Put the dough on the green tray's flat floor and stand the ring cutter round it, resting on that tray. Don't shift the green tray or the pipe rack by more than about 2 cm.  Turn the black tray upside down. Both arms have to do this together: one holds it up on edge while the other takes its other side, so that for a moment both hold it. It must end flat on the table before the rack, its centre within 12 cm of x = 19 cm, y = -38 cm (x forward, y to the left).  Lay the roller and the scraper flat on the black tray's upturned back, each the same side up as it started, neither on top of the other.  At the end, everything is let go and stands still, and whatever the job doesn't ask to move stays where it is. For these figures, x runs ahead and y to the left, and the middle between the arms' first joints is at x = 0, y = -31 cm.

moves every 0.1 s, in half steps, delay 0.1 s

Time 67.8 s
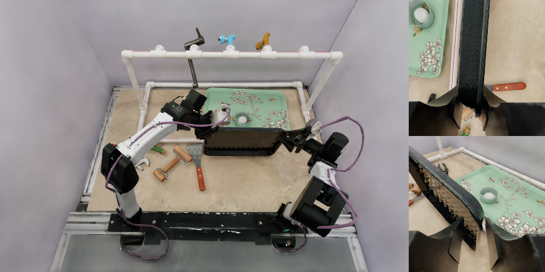C559 R576701371427504569569502573034 L506698369567573512510507401023

R534510508496520491500 L504488498
R541506493494518490500 L504490498
R547500478492514491500 L502488497
R551498467490512490500 L502490497
R552502465483512493500 L502490497
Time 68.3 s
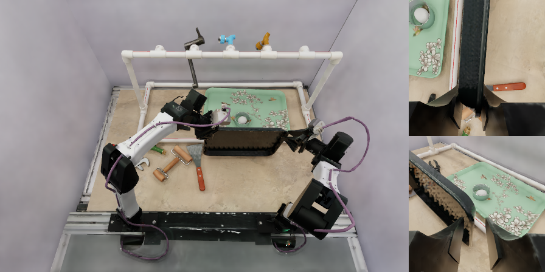C559 R581699371432507573573497568034 L506698369567573512510507401023

R550510464480514495500 L501490498
R560514475476522498500 L504490498507500495500
R572518486472530500500 L504488498514498496500
R562522492472528500500 L504488498514498496500
R558518499475528500500 L506486490523494497500
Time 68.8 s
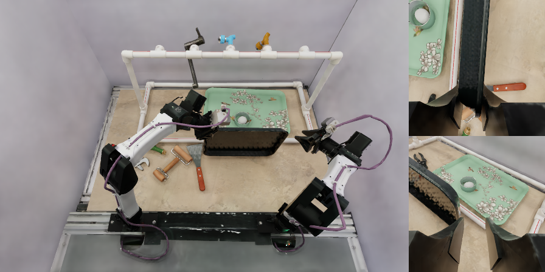C559 R593695368441515580580495560034 L506698368567573513511508401023

R555518501478526499500 L509488484529492498500
R544520500481522501500 L508494470537490500500
R533520498482516504500 L507494463543488501500
R523522497484512507500 L508500458549486503500
R518522496487510506500 L508504458551484504500
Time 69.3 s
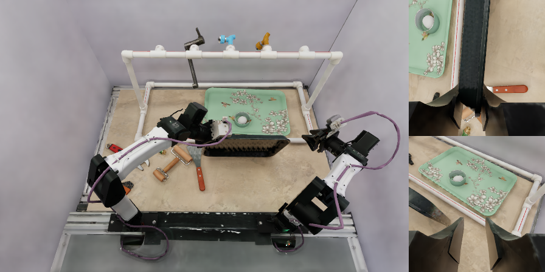C559 R599694368449520584585495553034 L507697360568569524510524403023

R515522497487510506500 L508512458554482503500
R514520496487510506500 L505520459554480503500
R512520495490508506500 L503528463555478501500
R506514497493506505500 L499530465556478502500
R504510498495502504500 L500536468556478502500
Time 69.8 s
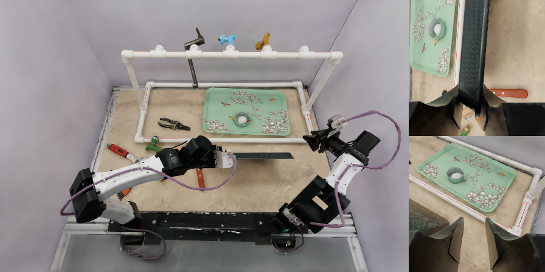C559 R601696368452523585587498550034 L509700344567560543509551415023

R498506499 L499538469556478502500
R497504498 L495542472556478502500
L493542473556478502500
L490550473555478504500
L492556474555478504500
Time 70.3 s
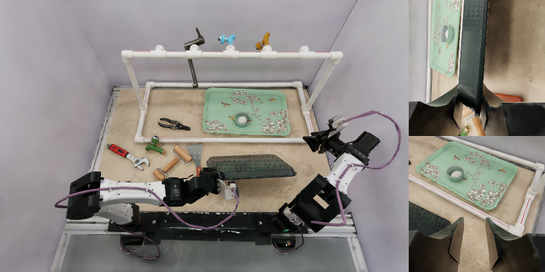C559 R601697368452524585587502549034 L511709331567545559509573433023

L490568478550480510500
L484574479544484516500
L479566488537484516500
L475568488528490523500
L474568490522494526500
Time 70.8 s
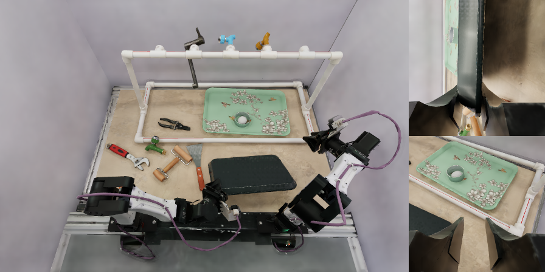C559 R601697368452524584587502549034 L513720323564533569507587452023

L472570489515496529500
L469574489513498533500
L469566494510498531500
L466566495509498533500
L466570495507500536500
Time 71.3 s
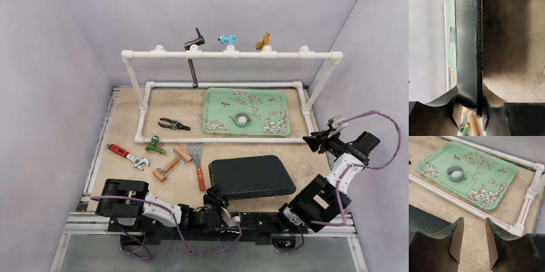C559 R601697368452524584587501549034 L513725321563532571504590457024

L465574494505500540500
L466576492504502541500
L466576492504502541500
L466574492504502541506
L466578490503504543500
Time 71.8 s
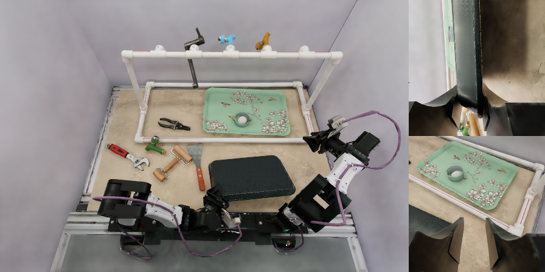C559 R601697368452524584587501549034 L513726320562533571502590457026

L467578488503504543500
L466576490501504542500
L468574491502504540500
L467572493502504538506
L467570493502504538500
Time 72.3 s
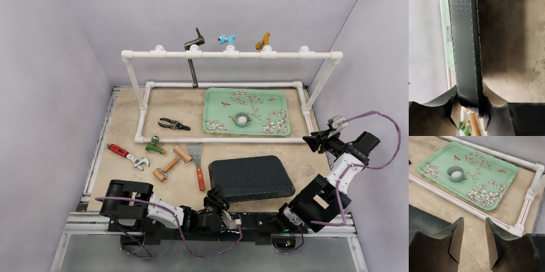C559 R601697368452524584587501549034 L513728320561534571499591458027

L467570493502504538500
L467568493500504537500
L468564496502504533500
L469554498499502530506
L470548499497502526500
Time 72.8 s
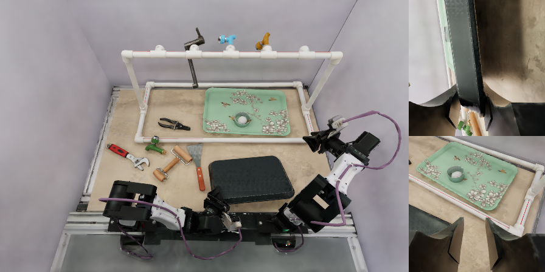C559 R601697368452524584587501549034 L513731319560536572494591459030

L472542500496502523506
L474540501497502521500
L474538501496500519500
L476536502496500519500
L476536502497500517500
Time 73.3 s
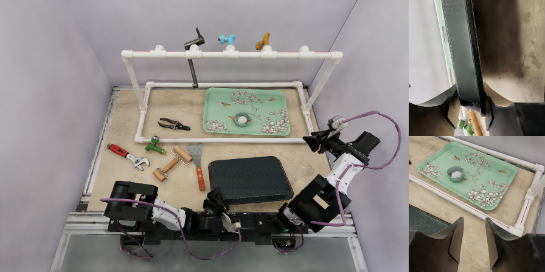C559 R601697368452524584587501549034 L512732318559538571491591460032

L476536502497500517500
L477532501497500517506
L477532503496500516500
L477530503497500514500
L480524503498500512506
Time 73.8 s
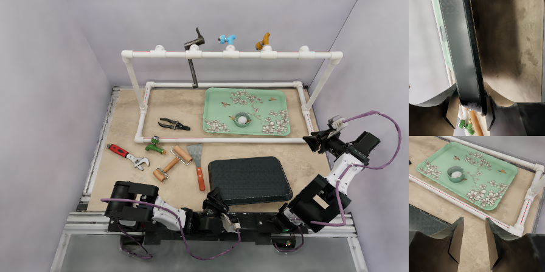C559 R601697368452524584587501549034 L511733318558539571488591459034

L484520500497500510500
L485520498498500508500
L488516500499500506506
L488514500
L487514502
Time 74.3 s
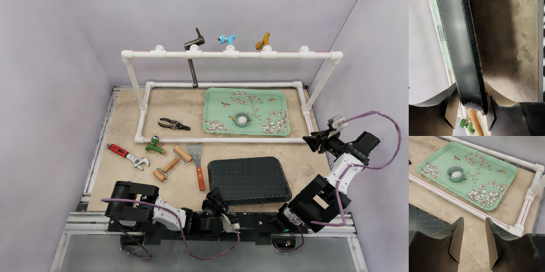C559 R601697368452524584587501549034 L511735318557541571485590459036

L490510501
L490508501
L492506502499500502506
L493506501
L495504501
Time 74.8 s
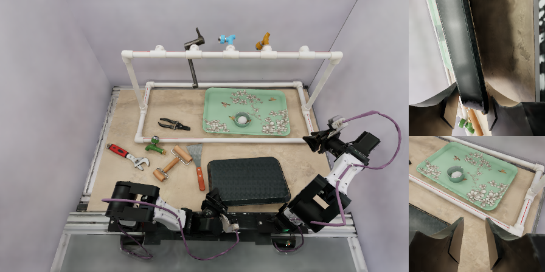C559 R601697368452524584587501549034 L510736318557543570484590459038

hold
hold
L499498502500500500506
L500500512500500500514
L502500524
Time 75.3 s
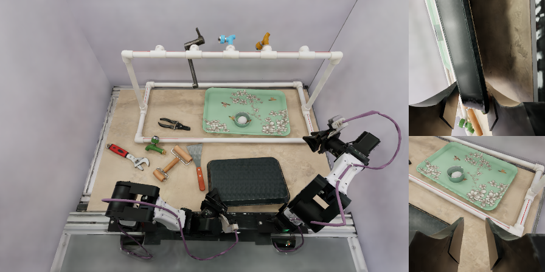C559 R601697368452524584587501549034 L509737318557544569482589458040

L508492534499498497500
L523466541502494488496
L517468530497494494507
L513470517491496500508
L504470498490496501509
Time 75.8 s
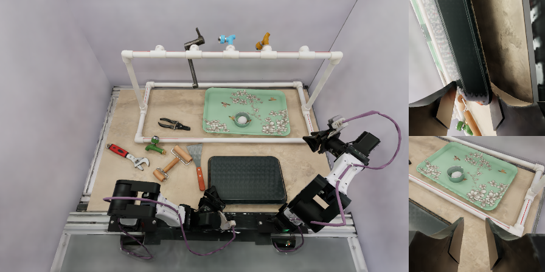C559 R601697368452524584587501549034 L507741321554551567476585454052

L492474482489496503500
L483476470491498504500
L479474465494498503500
L480464463493498505500
L481452464493498505500
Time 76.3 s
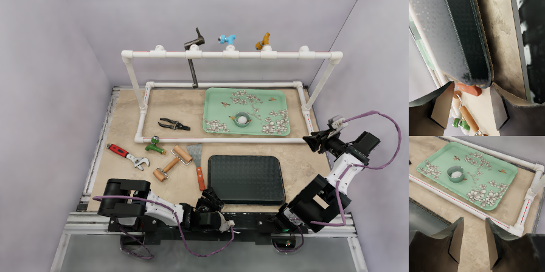C559 R601697368452524584587501549034 L503741318550561562471579446056

L487416479488494505500
L493382492485492503500
L508378509489476487500
L523388520493462473500
L518418533497452469500
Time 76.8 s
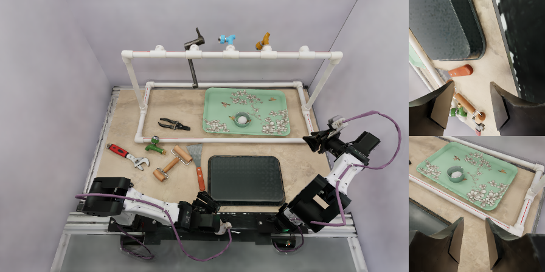C559 R601697368452524584587501549034 L496734312539575553465565433057

L517434539500446468500
L523438545502444464500
L531438547504444461500
L534438549505444459500
L535438552506444457500
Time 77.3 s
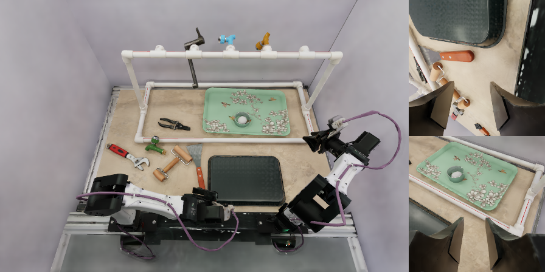C559 R601697368452524584587501549034 L492732315525579556493559420057

L537440553506444457500
L537442553508446458500
L537446553508446458500
L538448551508446458500
L538450554507446460500
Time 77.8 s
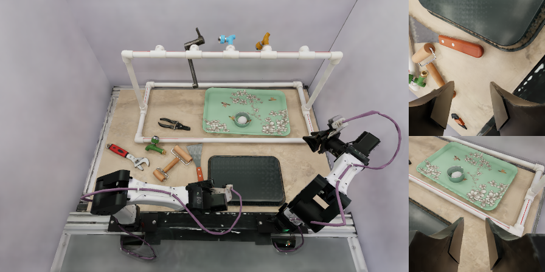C559 R601697368452524584587501549034 L490731320513581557528552420057

L540452555508448461500
L539454557508448461500
L537458556508448461500
L536460557510448462500
L538462558509448464500
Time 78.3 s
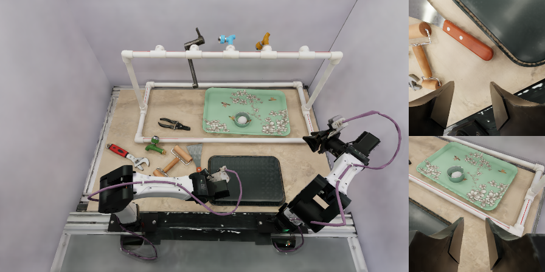C559 R601697368452524584587501549034 L488731325501584553560542432057

L538464558509450464500
L539466561509450464500
L536468562511450465500
L538470563511450465500
L538472563513452466500
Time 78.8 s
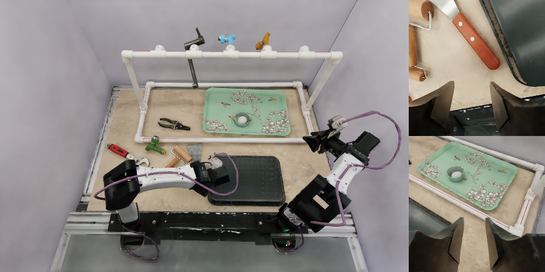C559 R601697368452524584587501549034 L487733329493589546584530455057

L539474566512452467500
L539474566512452467500
L539474568512452467500
L537476569513454468500
L535474568514458471500
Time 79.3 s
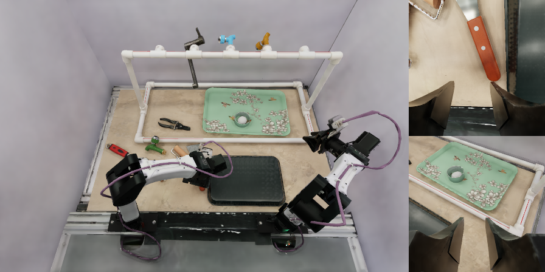C559 R601697368452524584587501549034 L485736333487593534597519485057

L537472565517468475500
L537472565518472476500
L537472565520474477500
L536472566519474479500
L535472568521478480500
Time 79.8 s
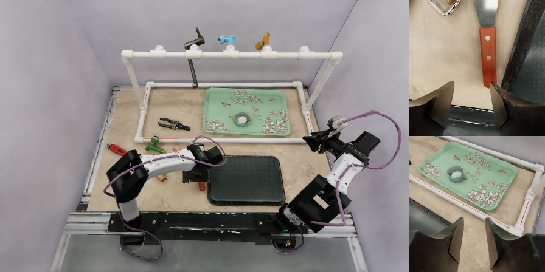C559 R601697368452524584587501549034 L485738335486596525599512510057

L536472566522484482500
L533468563525492484500
L535466559526498487500
L535466559528504488500
L534466561529506489500
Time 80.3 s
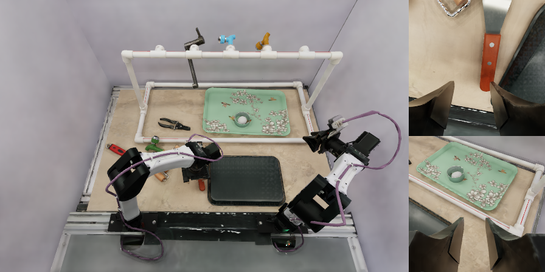C559 R601697368452524584587501549034 L485739336487597520597509522057

L533466560528506491500
L532466562530506492500
L527468557528506491500
L514478547525506496500
L505486535519504499500
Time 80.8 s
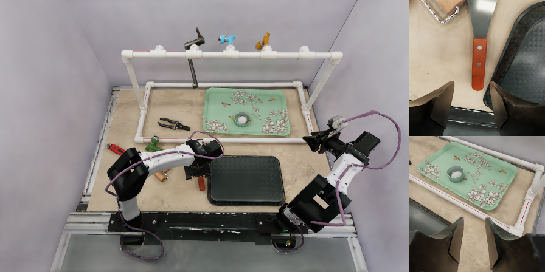C559 R601697368452524584587501549034 L488736339491596525598504521057

L502488524513504501500
L501490514509502500500
L501492507
L499494502
L500494500
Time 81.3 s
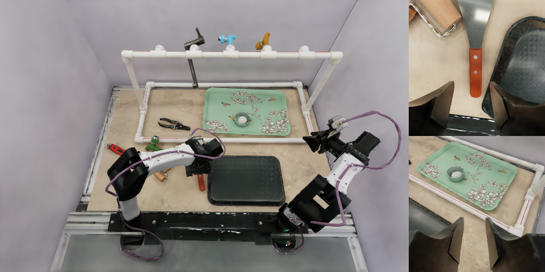C559 R601697368452524584587501549034 L489735343491594532598503519057

L501496498
L501496498
L501496498
L501496498
L501496498
L501496498
L500498496
L500500496
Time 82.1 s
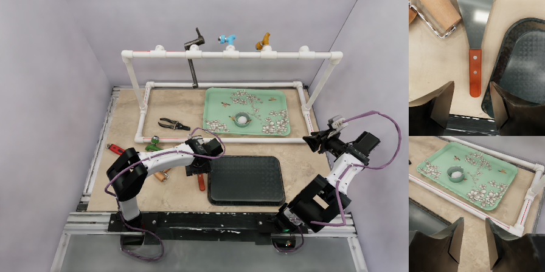C559 R601697368452524584587501549034 L489734344491594533598502519057

L499502495
L499502495
L498502496
L498520499
L496536502
L496542502
L495552501497500501491
L493554496496500502491
L496556495496502502493
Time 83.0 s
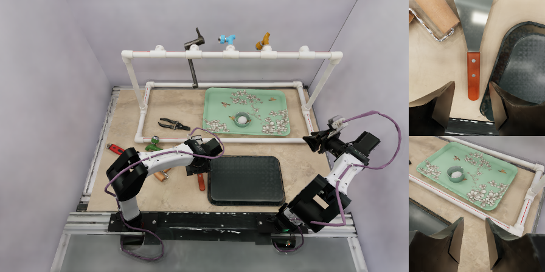C559 R601697368452524584587501549034 L489736345493594534598500520052

L494556494495502504500
L494550494494502506500
L494552494494502506495
L494554494493502508495
L492558493493502508500
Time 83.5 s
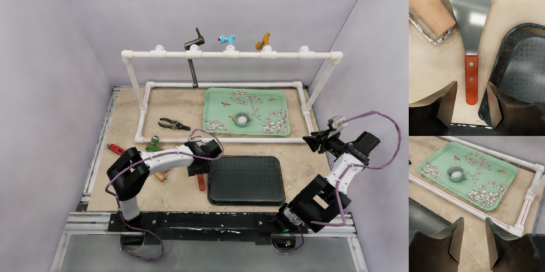C559 R601697368452524584587501549034 L490738345495594535598498520046

L491556492493502508500
L489550491493502508500
L489544491493502508500
L489542491493502508500
L487542490493502508500
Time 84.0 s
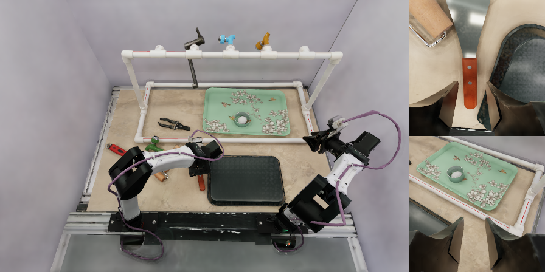C559 R601697368452524584587501549034 L491741346495594535598498520044

L487542490493502508500
L487536490493502508500
L491520495497502505500
L500506500
hold
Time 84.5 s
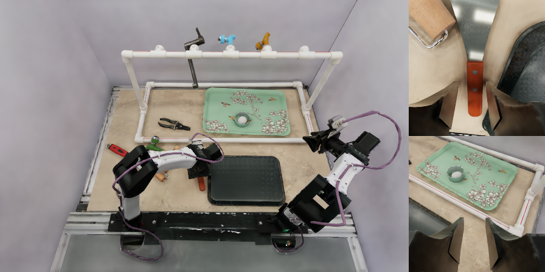C559 R601697368452524584587501549034 L489746344491594532598502519044

hold
hold
hold
L498498499500500500465
L498498499499500502465
